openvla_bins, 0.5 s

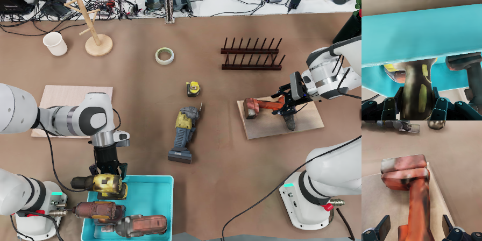R 426 -72 1152, -63 27 73, 10 -90 42, 81. L -255 249 923, 9 97 22, 99 -5 -16, 47. Camera 1072, -1 -42 -91

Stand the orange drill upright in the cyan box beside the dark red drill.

120 132 136 128 128 128 224 128 136 145 128 128 128 20
